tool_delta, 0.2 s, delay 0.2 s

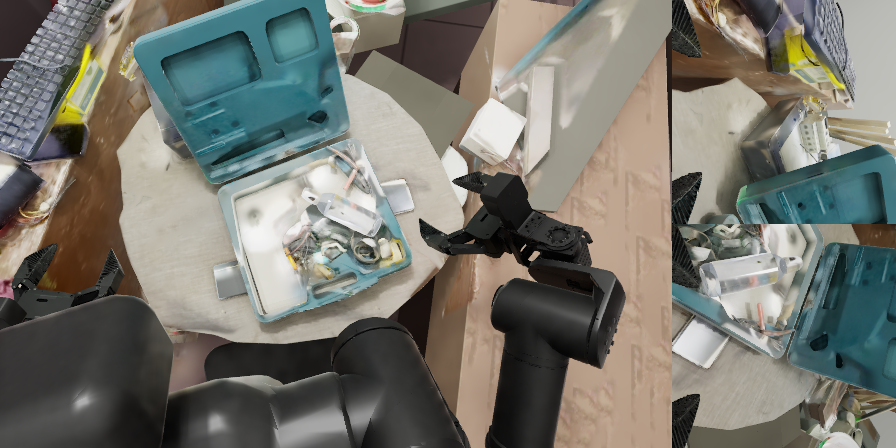R 175 679 234, -52 66 55, 67 -9 74, 91. L -446 694 162, 5 36 93, 99 8 -9, 95. Camera 858, 0 96 27, 100 0 0

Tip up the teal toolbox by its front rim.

R484463496522475465474 L478567493465481527500
